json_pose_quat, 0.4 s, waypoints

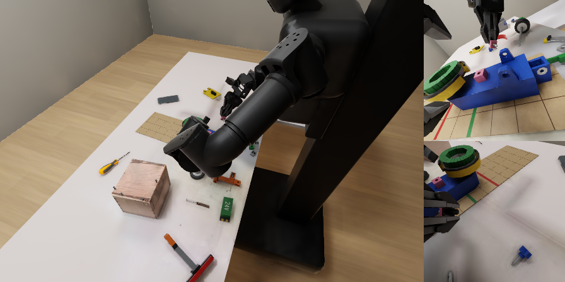R 276 -150 93, 41 33 -85, -68 -51 -52, 15. L 344 27 121, 17 -80 -57, 40 58 -71, 99. Camera 57 743 851, 21 -65 -73, -95 -31 0
{"right": {"position": [0.276, -0.150, 0.093], "rotation": [0.246, -0.862, 0.428, -0.114], "gripper": 0.015}, "left": {"position": [0.344, 0.027, 0.121], "rotation": [0.168, 0.146, 0.874, -0.432], "gripper": 0.099}}

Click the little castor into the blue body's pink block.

{"right": {"position": [0.280, -0.117, 0.104], "rotation": [0.252, -0.895, 0.282, -0.234], "gripper": 0.000}, "left": {"position": [0.367, 0.038, 0.127], "rotation": [0.145, 0.162, 0.824, -0.524]}}
